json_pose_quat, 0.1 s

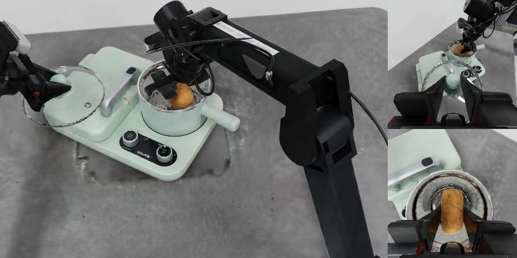R 458 -39 122, 35 19 -92, 48 -88 0, 40. L 396 178 228, 40 -71 -58, -86 -51 2, 30. Camera -152 -9 763, 61 -7 -79, -11 -99 0
{"right": {"position": [0.458, -0.039, 0.122], "rotation": [0.049, -0.949, -0.244, -0.196], "gripper": 0.040}, "left": {"position": [0.396, 0.178, 0.228], "rotation": [0.235, 0.776, -0.436, 0.391], "gripper": 0.030}}

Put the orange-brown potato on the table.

{"right": {"position": [0.451, -0.041, 0.165], "rotation": [0.049, -0.948, -0.244, -0.198], "gripper": 0.000}, "left": {"gripper": 0.000}}
